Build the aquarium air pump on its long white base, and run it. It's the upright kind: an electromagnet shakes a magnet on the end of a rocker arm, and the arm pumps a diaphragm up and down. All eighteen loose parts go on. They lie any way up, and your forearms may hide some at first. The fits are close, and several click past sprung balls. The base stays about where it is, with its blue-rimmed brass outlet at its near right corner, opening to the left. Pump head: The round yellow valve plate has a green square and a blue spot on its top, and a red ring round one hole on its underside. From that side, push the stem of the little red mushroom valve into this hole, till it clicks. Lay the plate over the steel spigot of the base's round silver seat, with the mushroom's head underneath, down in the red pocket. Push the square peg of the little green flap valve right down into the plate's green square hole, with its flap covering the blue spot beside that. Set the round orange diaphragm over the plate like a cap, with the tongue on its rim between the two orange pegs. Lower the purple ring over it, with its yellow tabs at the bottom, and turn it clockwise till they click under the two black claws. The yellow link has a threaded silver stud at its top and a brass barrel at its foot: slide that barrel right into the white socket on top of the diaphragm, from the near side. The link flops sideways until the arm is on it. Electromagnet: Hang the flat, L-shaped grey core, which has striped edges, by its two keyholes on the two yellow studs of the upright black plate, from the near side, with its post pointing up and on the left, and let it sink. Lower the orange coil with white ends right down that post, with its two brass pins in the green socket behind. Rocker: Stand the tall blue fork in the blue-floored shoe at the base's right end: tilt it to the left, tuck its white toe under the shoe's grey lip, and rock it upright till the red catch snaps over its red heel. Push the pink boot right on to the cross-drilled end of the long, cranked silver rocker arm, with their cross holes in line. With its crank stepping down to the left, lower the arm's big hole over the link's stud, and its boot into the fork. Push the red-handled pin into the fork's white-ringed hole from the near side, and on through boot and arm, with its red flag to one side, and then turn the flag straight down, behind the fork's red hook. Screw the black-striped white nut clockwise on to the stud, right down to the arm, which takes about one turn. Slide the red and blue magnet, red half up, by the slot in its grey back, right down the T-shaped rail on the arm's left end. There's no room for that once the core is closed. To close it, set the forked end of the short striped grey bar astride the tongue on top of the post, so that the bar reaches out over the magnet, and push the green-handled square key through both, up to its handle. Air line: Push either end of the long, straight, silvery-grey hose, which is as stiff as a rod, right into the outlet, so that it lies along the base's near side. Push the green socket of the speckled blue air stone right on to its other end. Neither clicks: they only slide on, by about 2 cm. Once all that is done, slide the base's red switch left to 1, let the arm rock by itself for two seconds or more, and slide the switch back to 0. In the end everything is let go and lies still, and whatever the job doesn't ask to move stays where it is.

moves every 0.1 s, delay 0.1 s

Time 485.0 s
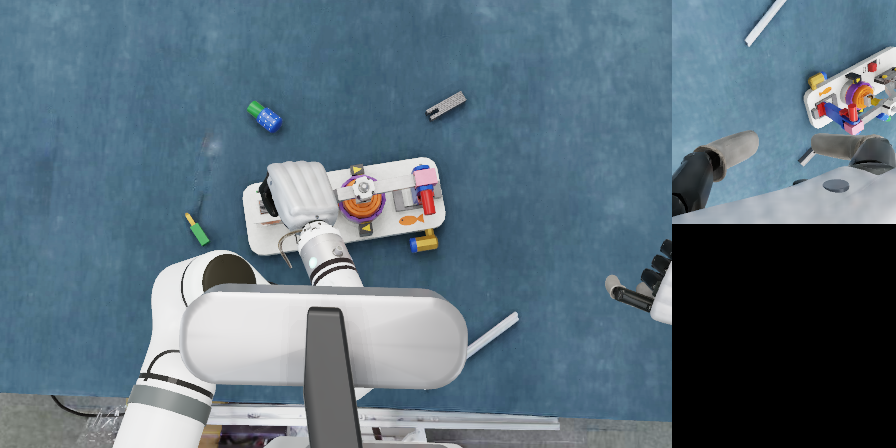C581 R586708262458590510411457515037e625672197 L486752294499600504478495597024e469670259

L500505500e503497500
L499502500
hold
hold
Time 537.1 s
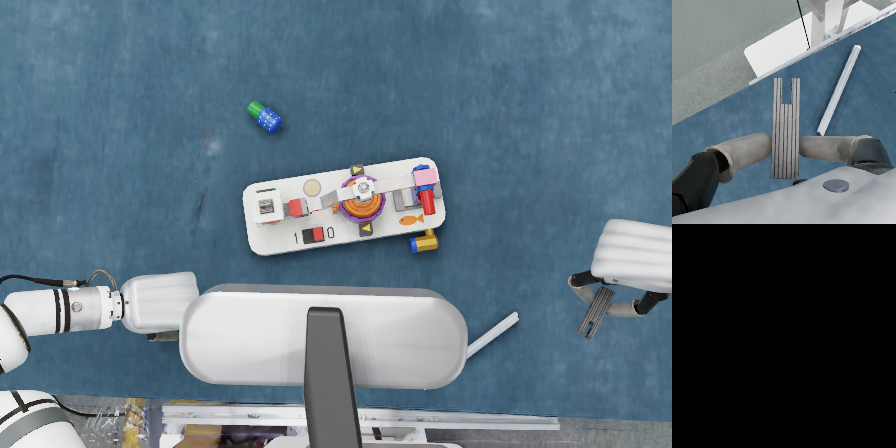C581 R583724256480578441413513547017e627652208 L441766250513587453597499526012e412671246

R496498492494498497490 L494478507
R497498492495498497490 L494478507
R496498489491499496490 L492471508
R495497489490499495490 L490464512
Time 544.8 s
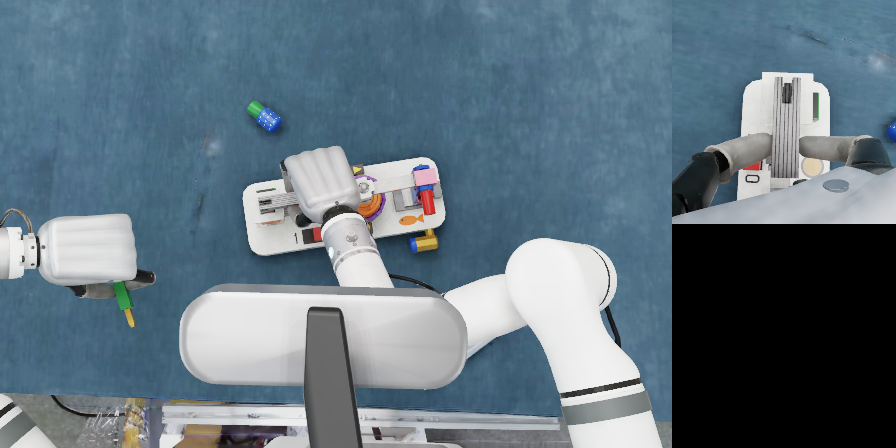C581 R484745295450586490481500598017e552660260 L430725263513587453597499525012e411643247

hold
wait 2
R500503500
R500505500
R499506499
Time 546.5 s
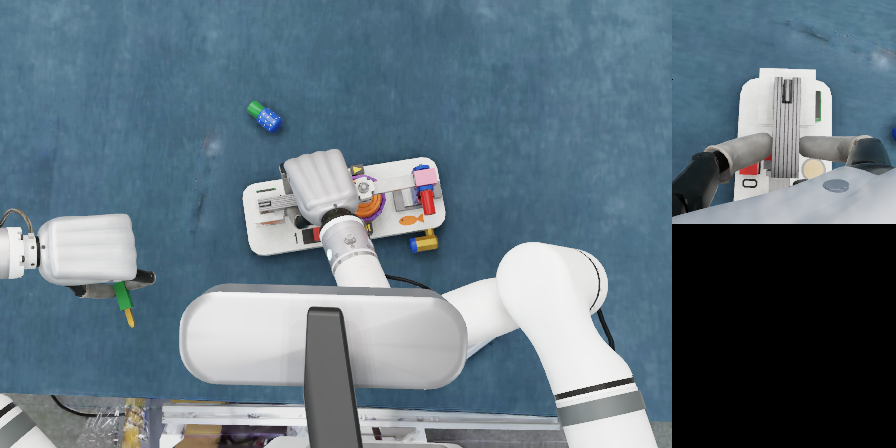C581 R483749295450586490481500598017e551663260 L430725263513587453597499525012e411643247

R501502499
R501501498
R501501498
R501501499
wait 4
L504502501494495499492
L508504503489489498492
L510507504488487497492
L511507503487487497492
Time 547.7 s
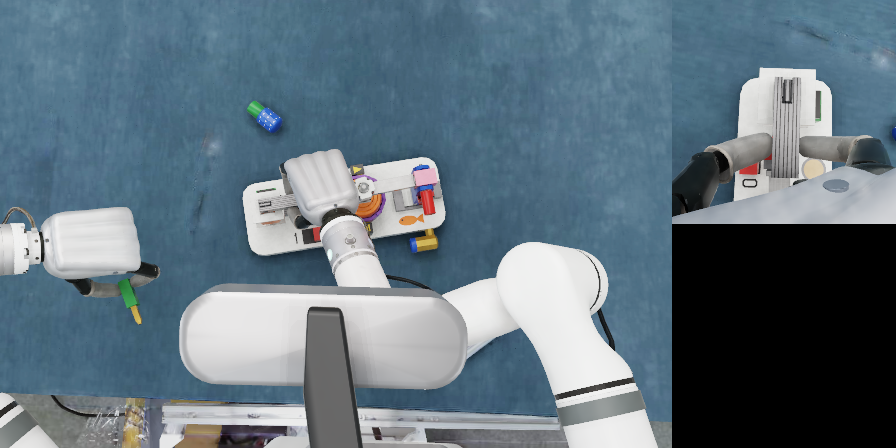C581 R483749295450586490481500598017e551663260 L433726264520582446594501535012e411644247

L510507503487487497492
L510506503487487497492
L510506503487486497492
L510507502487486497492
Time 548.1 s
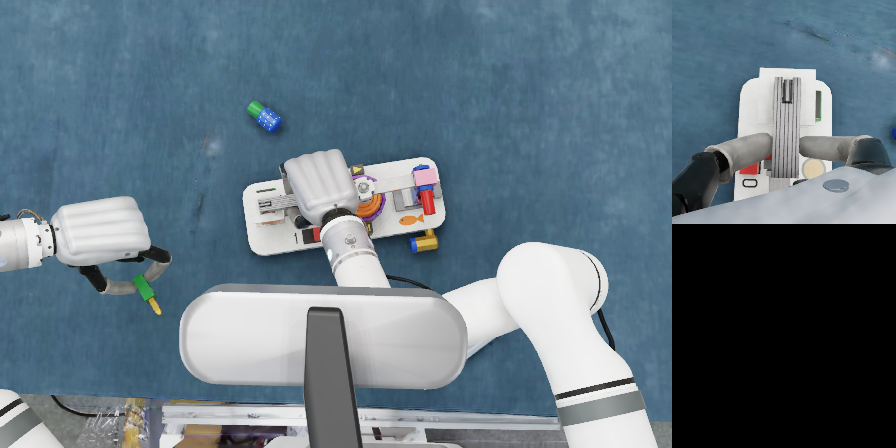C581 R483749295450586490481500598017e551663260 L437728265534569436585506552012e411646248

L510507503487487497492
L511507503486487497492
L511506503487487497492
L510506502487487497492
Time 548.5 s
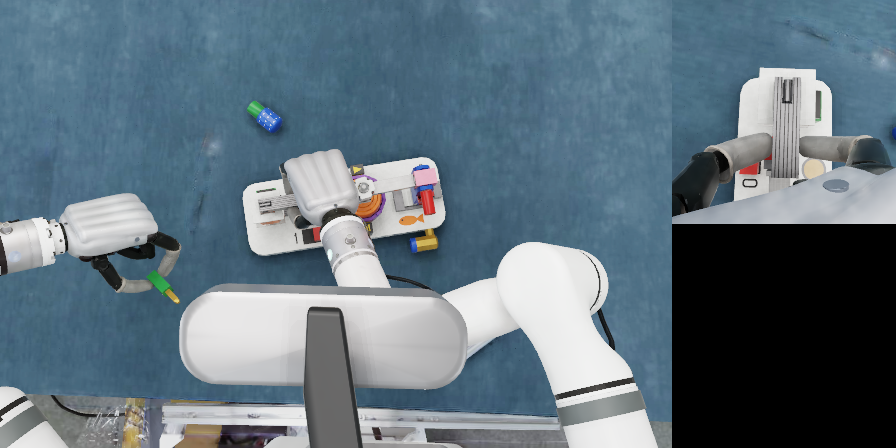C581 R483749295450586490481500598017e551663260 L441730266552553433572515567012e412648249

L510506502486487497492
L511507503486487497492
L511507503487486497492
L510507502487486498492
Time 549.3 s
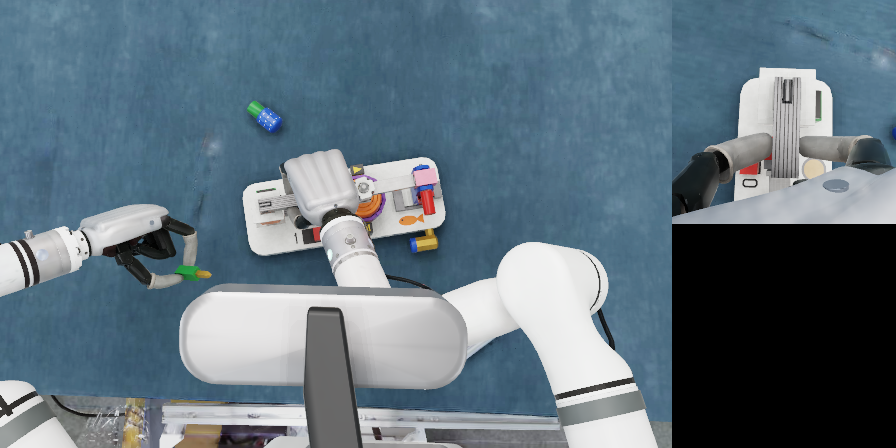C581 R483749295450586490481500598017e551663260 L449734269578525443546538580012e415648251

L510506502487487497492
L510506502487486498492
L511506502486486498492
L510506502486487497492
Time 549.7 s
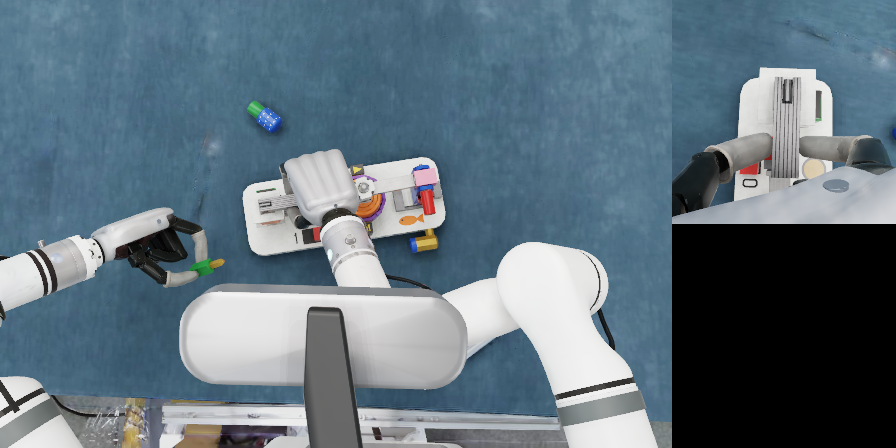C581 R483749295450586490481500598017e551663260 L454736270590510458530554578012e417648253

L510506503487487497492
L510507502487487497492
L511506502486487497492
L511507501486487497492
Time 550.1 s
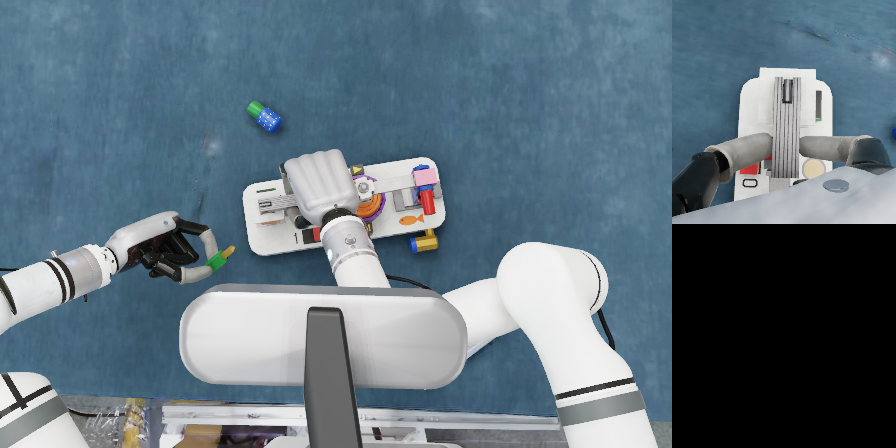C581 R483749295450586490481500598017e551663260 L458738271596501473520566572012e419648254

L511506501487487498492
L510506502487487498492
L511506503486487497492
L511507502486487497492
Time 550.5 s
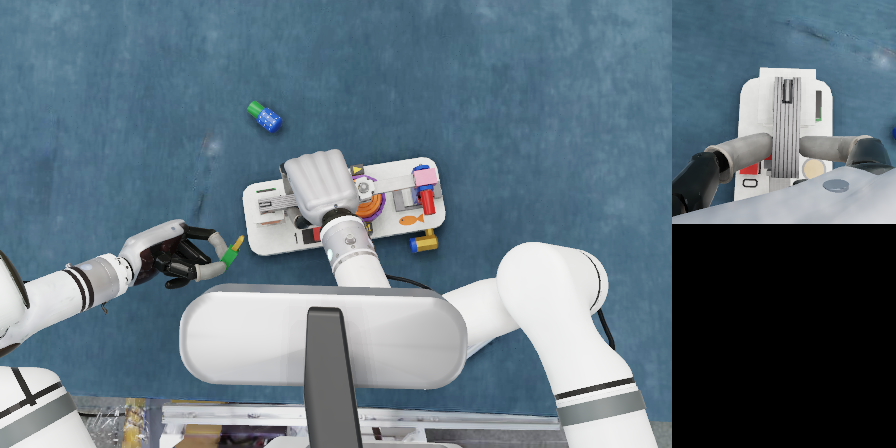C581 R483749295450586490481500598017e551663260 L462740273600493496508580559012e423646256

L512506501487487497492
L511505502487487497492
L512505502487487497492
L512506502487487497492
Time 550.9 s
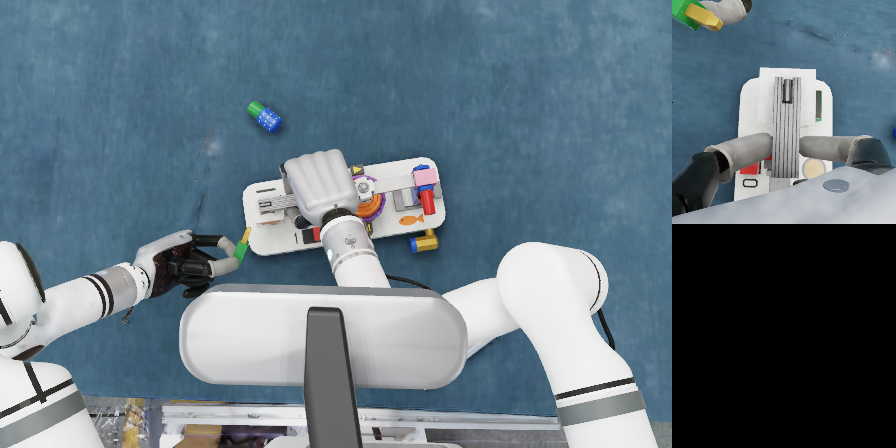C581 R483749295450586490481500598017e551663260 L466742274599491514502589546012e426646258

L512506501486487497492
L511506501487487497492
L511505501488488497492
L510504501490490498492
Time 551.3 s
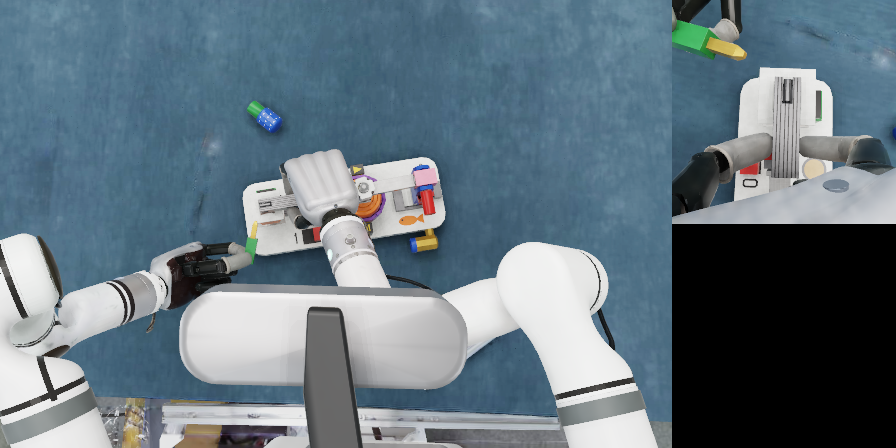C581 R483749295450586490481500598017e551663260 L470744275593492535498596528012e430645259

L509504501492493498492
L508504501492493498492
L508504500491493498492
L508503501491492498492
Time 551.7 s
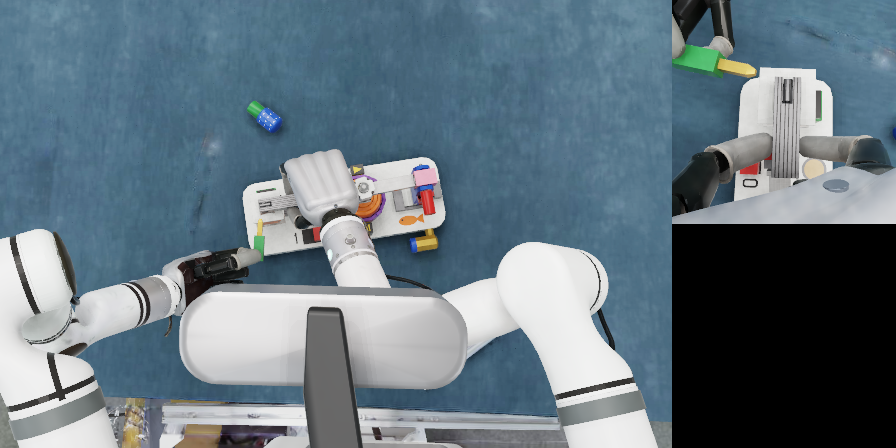C581 R483749295450586490481500598017e551663260 L473746276588495548498599515012e434644260

L506502499495495499492
L503501499
L501501499
hold
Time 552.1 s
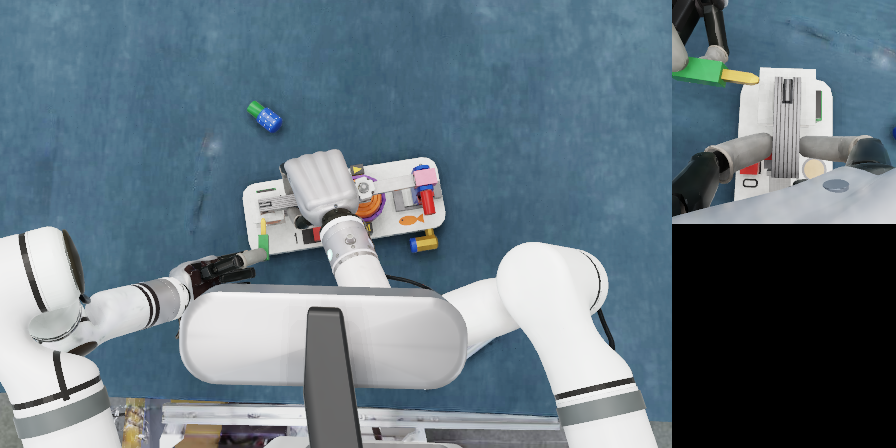C581 R483749295450586490481500598017e551663260 L474746277585497553498600509012e435643261

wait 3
L503502501496497499492
L506503502493493498492
L508503501492493498492
L505502500494495499492
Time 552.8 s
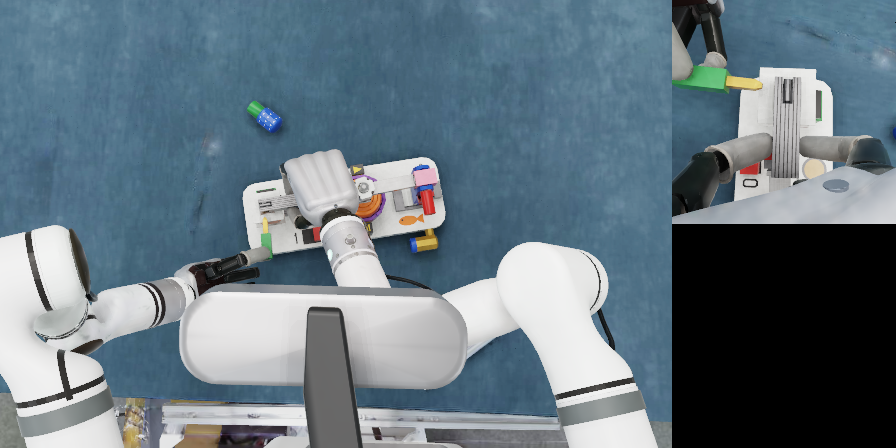C581 R483749295450586490481500598017e551663260 L476747277581499559500600502012e437643261

L503501499
L501500499
hold
hold
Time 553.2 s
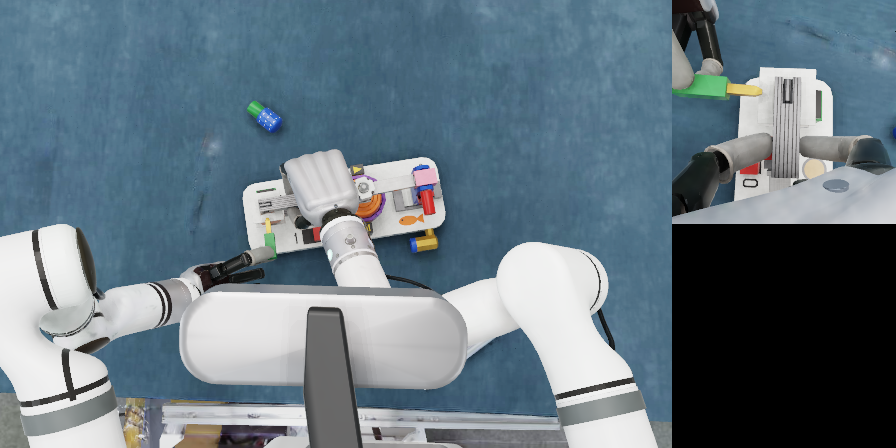C581 R483749295450586490481500598017e551663260 L477748277579501561500600499012e438643261

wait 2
L499500501501498499492
L499500503503497498492
L500500505502497498492
L500500506
L499499507
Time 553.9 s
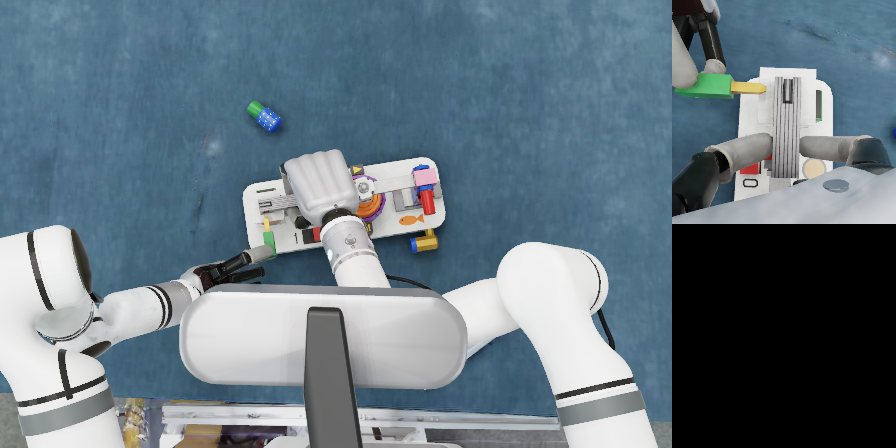C581 R483749295450586490481500598017e551663260 L476748278577499564502600500012e437644261

L499500507
L499500508
L498500508
L498500508
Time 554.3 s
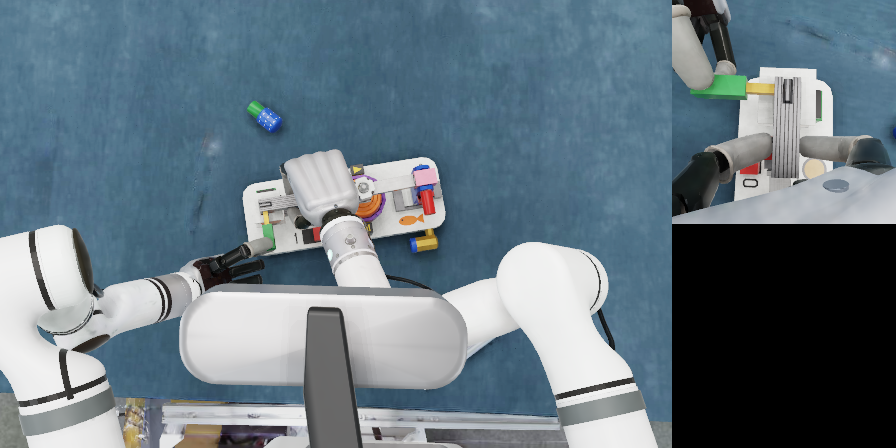C581 R483749295450586490481500598017e551663260 L476748281577498564502600500012e437644261

L498500509
L498500508
R498500499 L498500505
R498500499 L498499504
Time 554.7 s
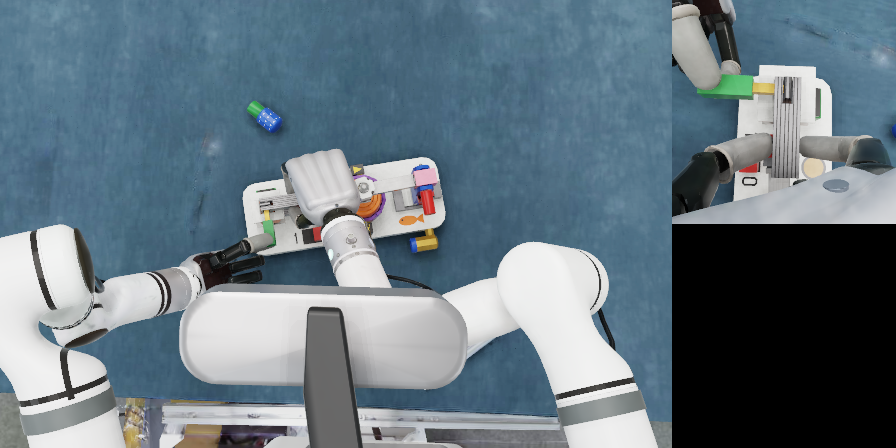C581 R484749295450586491481500598017e551663260 L476748282578498563502600500012e437644261

R498500499 L498499504
R499500499 L498500504
R499500499 L498500504
R499500499 L498499504
R499500499 L498499504
R499500499 L498500504
R499500499 L498500503
R499500499 L498499503
R499500499 L499499503
L499499503
L499499503
L499499503
L499499502
L499499502
L499499502
L499499502
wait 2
R499500499500500500522
R499500499500500500522
R499500499500500500516
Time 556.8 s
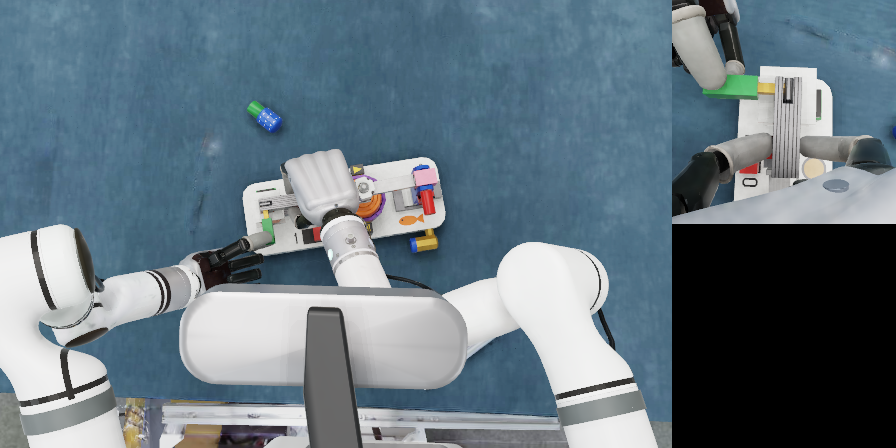C581 R483749295450586490481500598022e551663260 L476748283577498564502600501012e437643261

R498498501 L502500498
R498498501 L502500498
R498498501 L502500498
R499498501 L501500498
R499498502 L501501498
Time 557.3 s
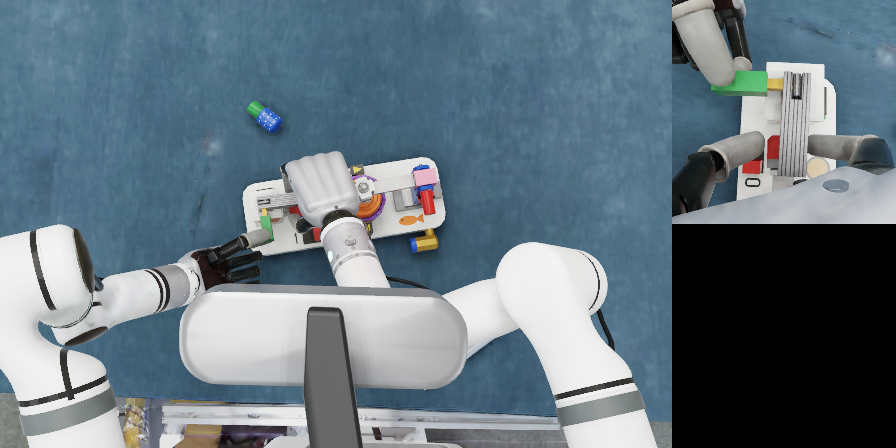C581 R483750294451586490481501598028e551663260 L475747284577498564502600501012e437643261

R500498502 L501501498
R500499502 L501501498
R500499502 L501501498
L501501498
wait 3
L499500502
L499500505
L498500508
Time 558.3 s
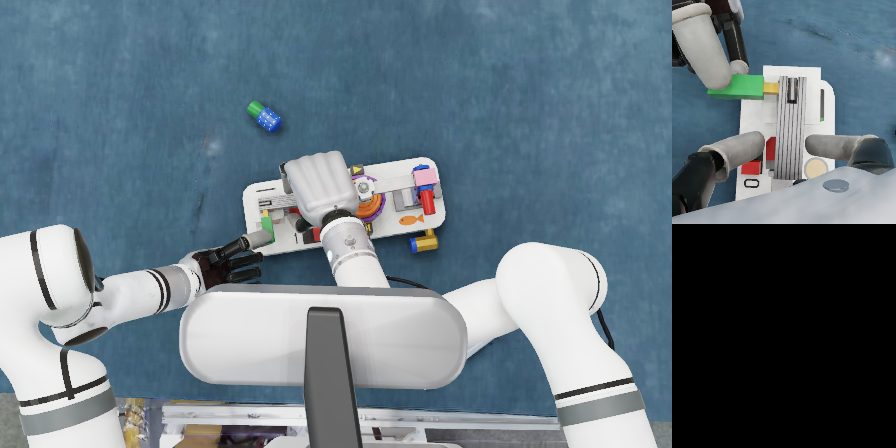C581 R483749295450586490481500598028e551663260 L476748284577498564502600500012e438643261

L498500508
L498500506
L499500503
hold
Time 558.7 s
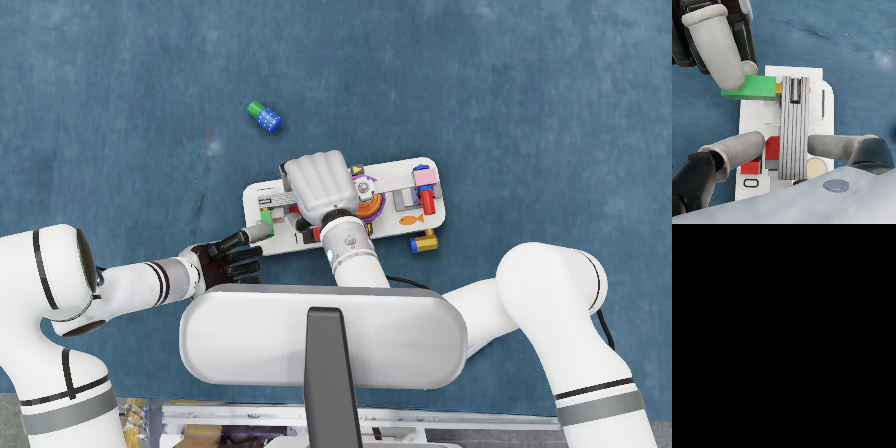C581 R483749295450586490481500598028e551663260 L475748285577498564502600500012e438643261

L500500500
hold
hold
hold
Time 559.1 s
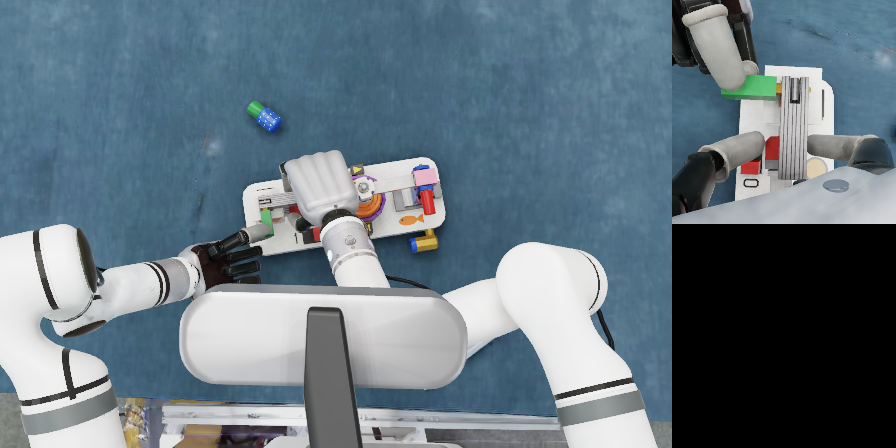C581 R483749295450586490481500598028e551663260 L475748285577498564502600501012e438643261

hold
L500500500500500500523
L500500500500500500523
L500500500500500500515
L499500500500500500505
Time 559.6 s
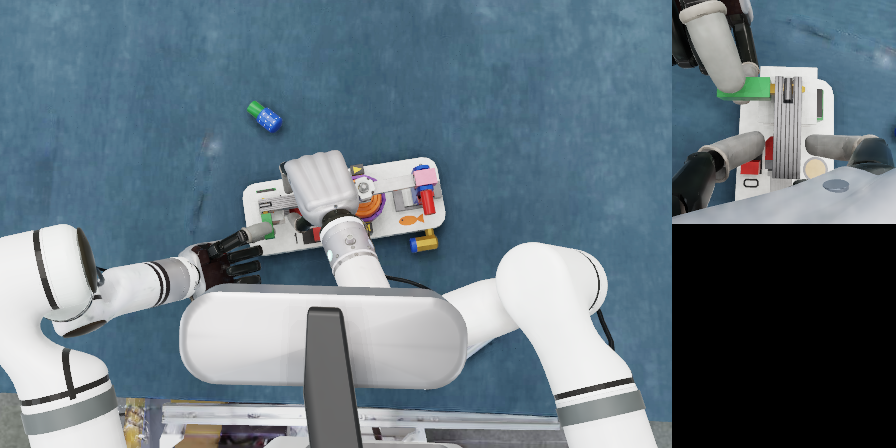C581 R483749295450586490481500598028e551663260 L476748286577498564502600501024e438643261

hold
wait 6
R504483501
R509466502
R524458505496501497500
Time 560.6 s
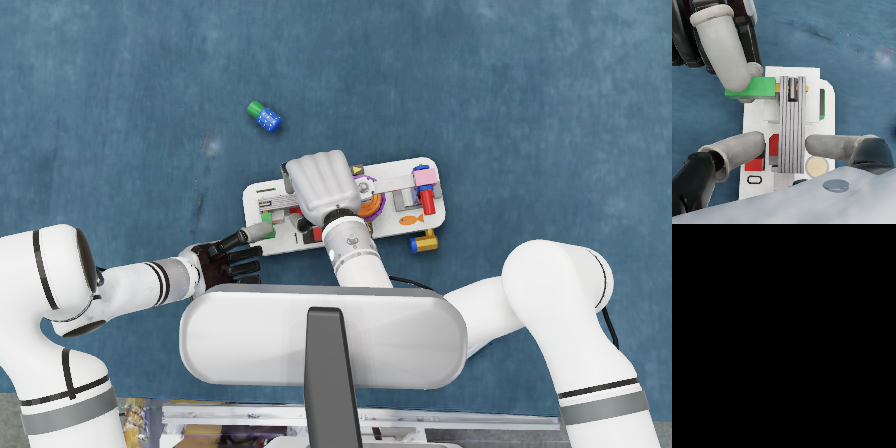C581 R484745295450586490481501598029e553659260 L475748285577498564502600501025e438644261

R537461504491501493500
R539469504490501493500e541460501
R535477502491501495500e538471497
R533483499490501496500
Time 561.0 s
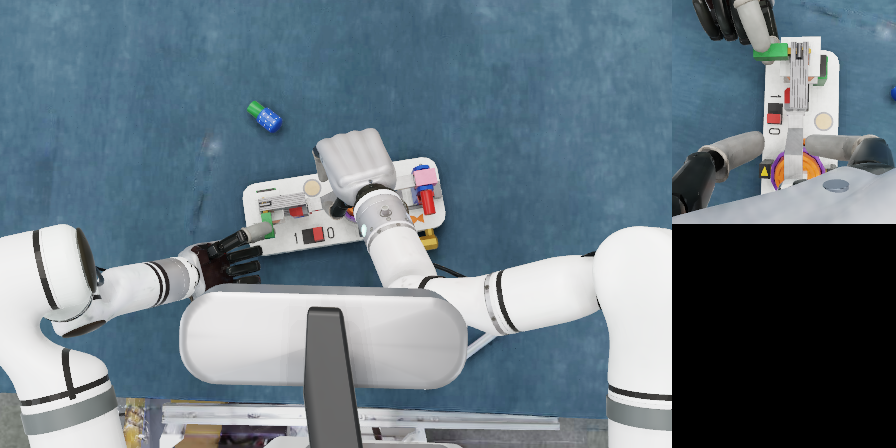C581 R498732296458589480481513597029e565643261 L475748285577498564502600501025e438643261

R520488500494500497500
R521491499494500499500
R529493494491499498500
R537491496490501498500
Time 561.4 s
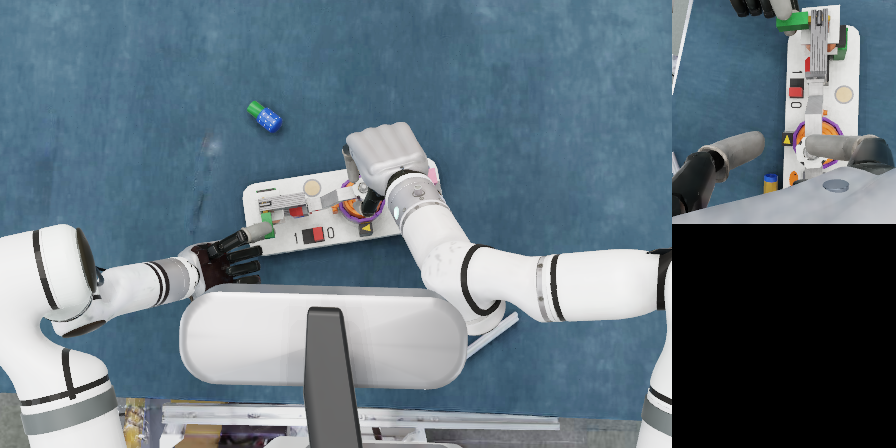C581 R508727294462588470481524595029e575635258 L475748285577498564502600501025e438643261

R523493497493501499500e522490491
R524497496493500501500e526496491
R529499494492498502500
R538499495491500502500
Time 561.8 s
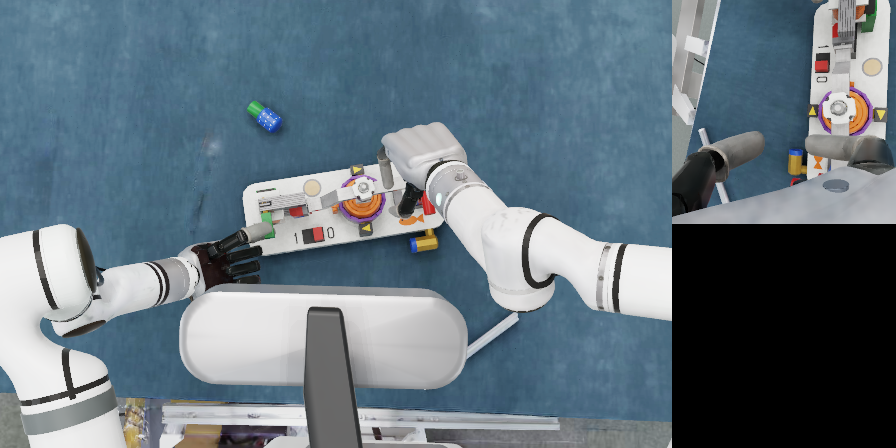C581 R522726292464584459479536591029e587629253 L475748285577498564502600501025e438643261

R525498496493501502500
R525498499496501504500
R530499499497499507500
R539501499497500507500
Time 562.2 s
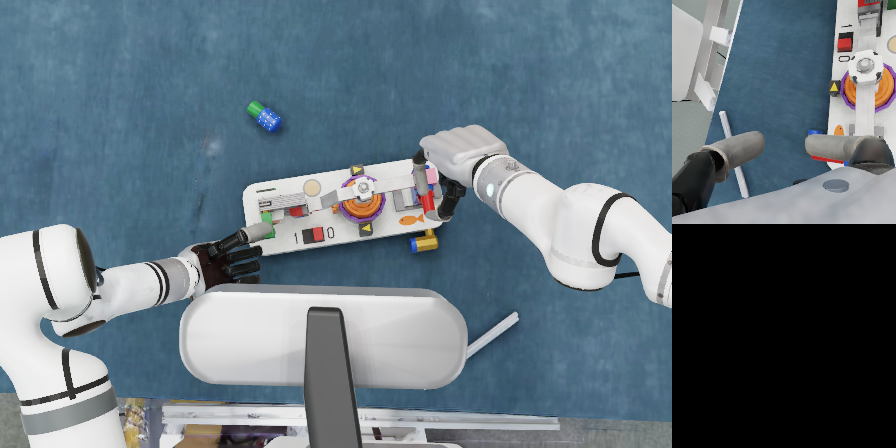C581 R531725290462579453476541588029e595626247 L475748285577498564502600501025e438643261

R525499500498501505500
R523498504501502506500e522504484
R529499507504501507500e527507480
R538501509505502507500
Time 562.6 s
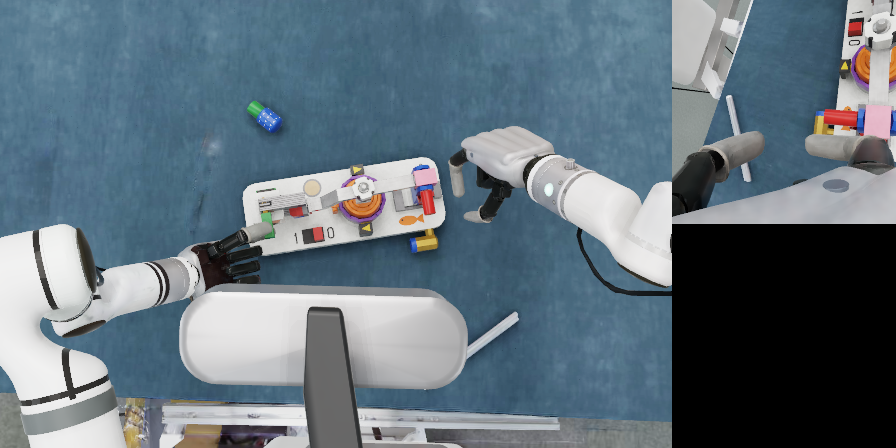C581 R544725290457576452472539588029e605626240 L475748285577498564502600501025e438643261

R523499507503502505500
R521499509504505505500
R527500511508502504500
R536503512509503503500
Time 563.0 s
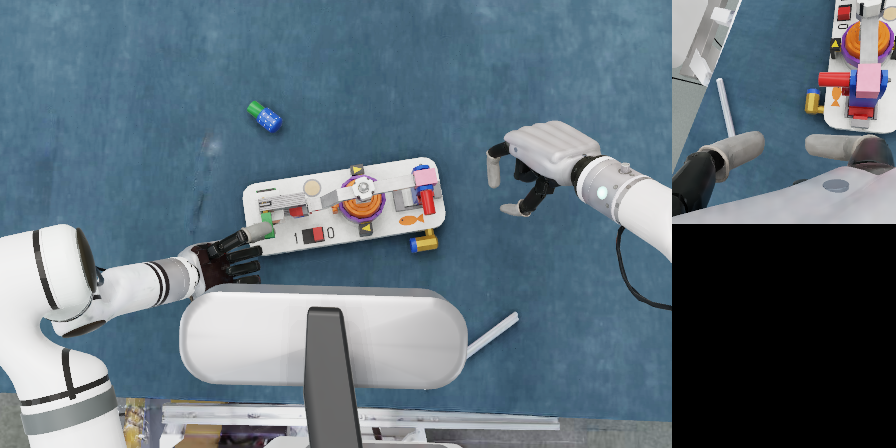C581 R555726293452578459471530591029e613630232 L475748285577498564502600501025e438643261

R520501508505504504500
R520501508506504502500
R526500510509503501500
R533501510509503500500e518530470
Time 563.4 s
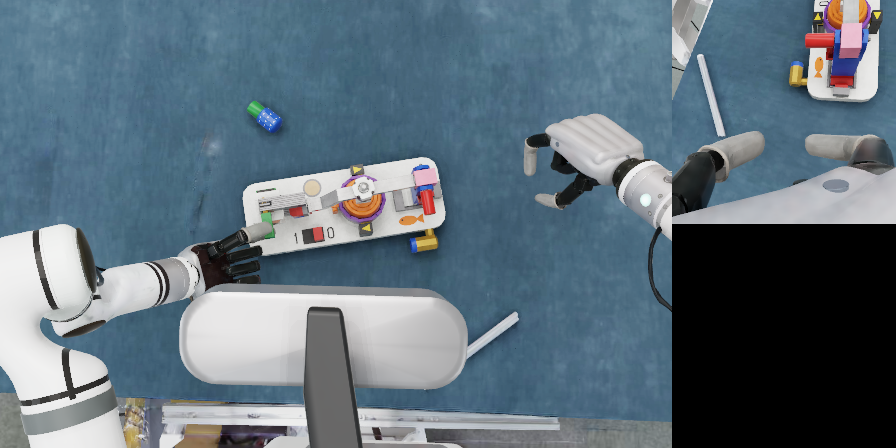C581 R567726297450581470474519595029e621638222 L475748285577498564502600501025e438643261

R521501507506503502500
R516499506505503502500
R515499505505503500500
R516499505504503500500
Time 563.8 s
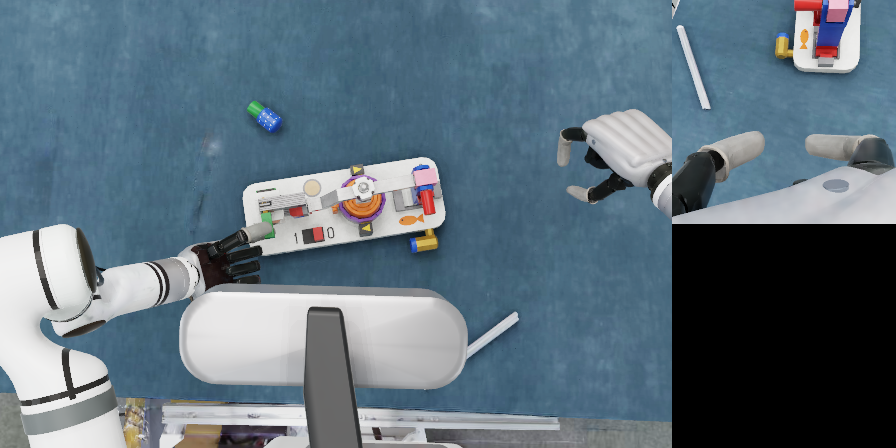C581 R577726300449584480477510597029e626647213 L475748285577498564502600501025e438643261

R513499504504501499500e503513488
R510500503503502500500
R507500502
R507500502502501500500
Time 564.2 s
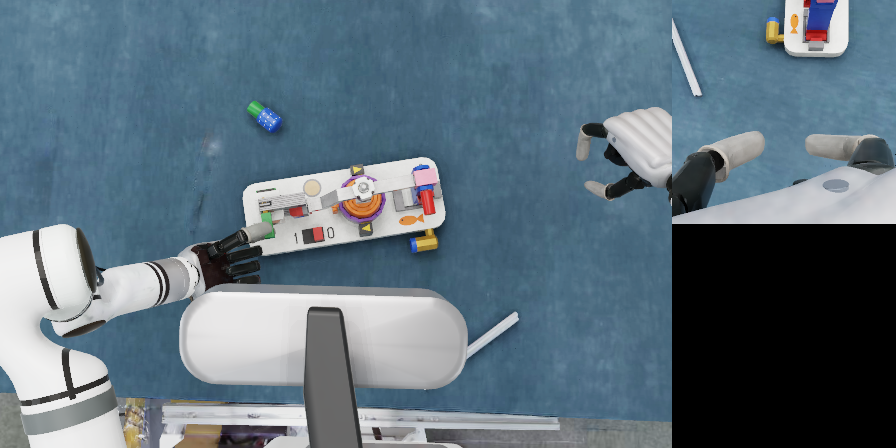C581 R582725301451586485479505598029e627651209 L475748285577498564502600501025e438643261

R506500502502501501500
R506501502502501500500
R506500502502501500500
R504500502
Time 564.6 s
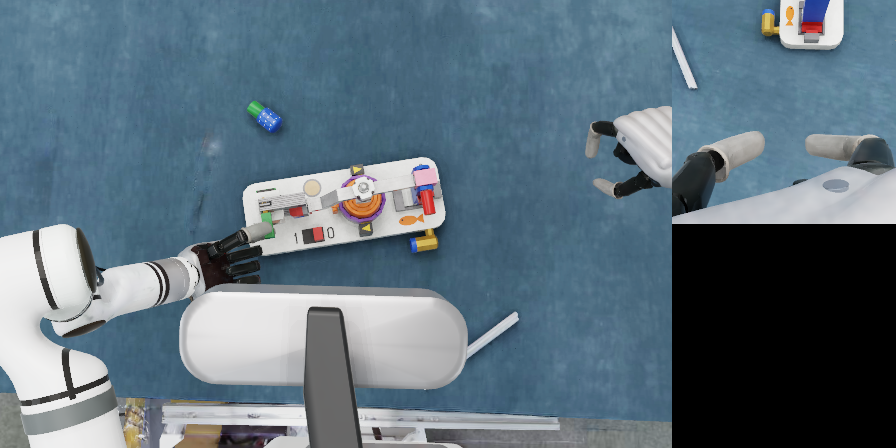C581 R586725302451587489480501598029e628654206 L475748285577498564502600501025e438643261

hold
hold
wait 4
L510500489
L520500478
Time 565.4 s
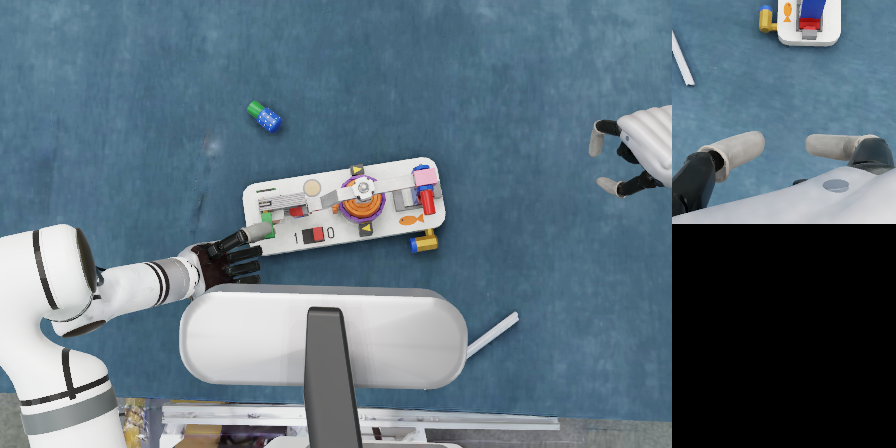C581 R586725302451587489481501598029e628655206 L476748285577498563502600501025e438643261

L517500481
L511487487
L511472488
L508457491
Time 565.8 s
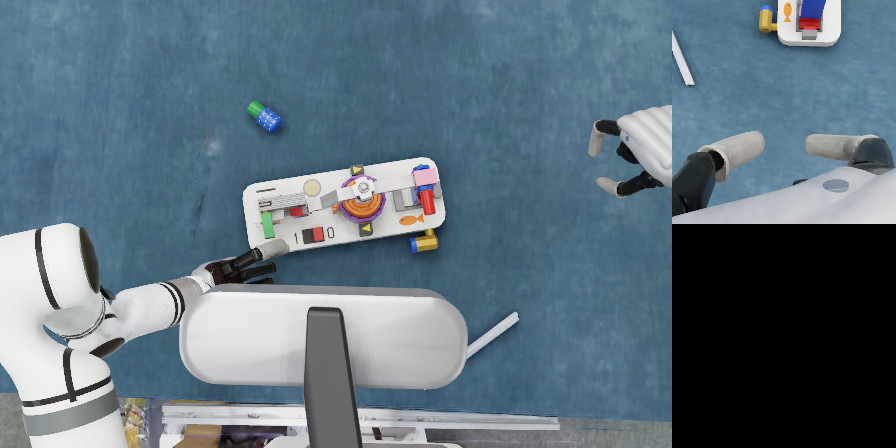C581 R586725302451587489481501598029e628655206 L481744278577498564502600501025e439640261

L502450496
L499469499
L500490499
L500501498e496498498
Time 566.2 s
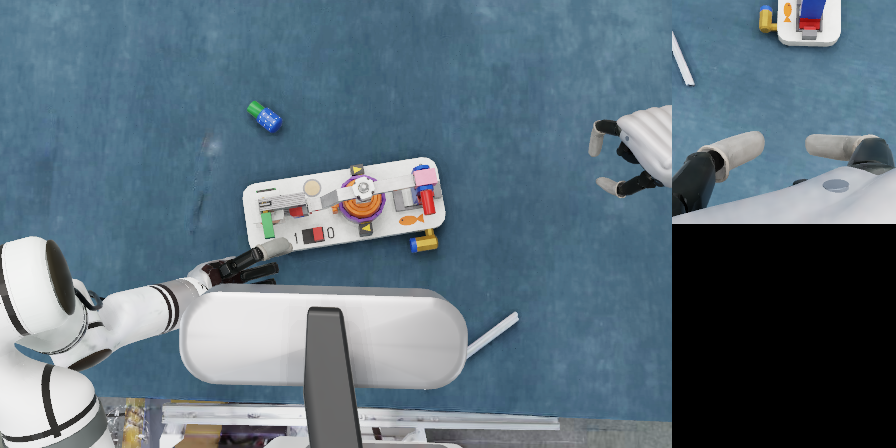C581 R586725302451587489481501598029e628655206 L483729277577497564502600501025e440625256

hold
hold
hold
hold
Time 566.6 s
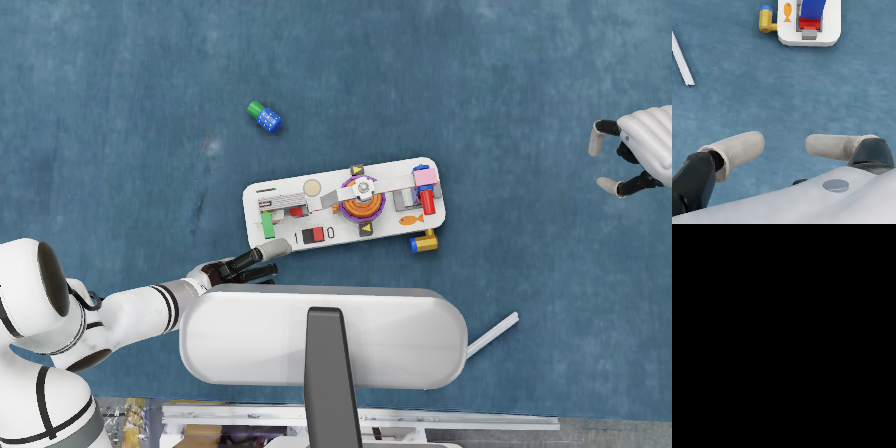C581 R586725302451587489481501598029e628655206 L483729277577498564502600501026e439625256

L500501501e500500500
L499502506500498500500e499502500
L498504514500494499500e497504501
L497506522500490498500e495507502
L495507529500487498500e495509503
